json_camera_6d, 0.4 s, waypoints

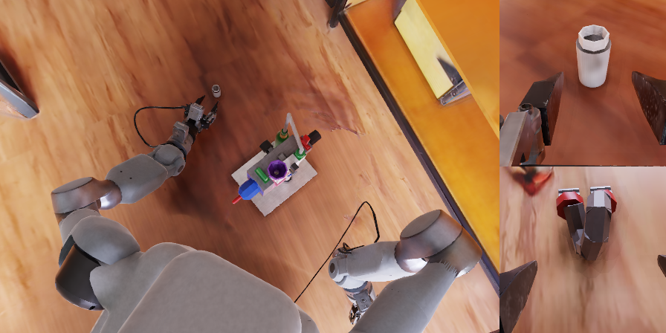R 386 475 1289, 42 69 59, -90 41 16, 87. L -135 -227 1458, 38 -71 59, 91 41 -9, 50. Camera 1427, 0 -21 -98
{"right": {"position": [0.386, 0.475, 1.289], "rotation": [0.134, 0.598, -0.790, -0.897, 0.412, 0.160], "gripper": 0.087}, "left": {"position": [-0.135, -0.227, 1.458], "rotation": [0.176, -0.572, -0.801, 0.908, 0.408, -0.092], "gripper": 0.050}}

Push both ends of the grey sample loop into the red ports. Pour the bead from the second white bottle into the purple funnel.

{"right": {"position": [0.397, 0.492, 1.285], "rotation": [0.089, 0.563, -0.821, -0.894, 0.409, 0.184], "gripper": 0.088}, "left": {"position": [-0.135, -0.227, 1.458], "rotation": [0.176, -0.573, -0.801, 0.908, 0.408, -0.093], "gripper": 0.050}}
